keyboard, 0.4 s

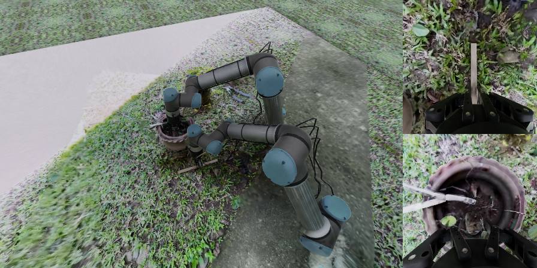R -155 983 809, 1 100 -1, 99 0 13, 67. L -18 1103 647, 5 99 -9, 33 -10 -94, 18. Camera 1130, 0 78 63, 100 0 0

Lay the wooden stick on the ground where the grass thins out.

R> r19 L> r18 x17
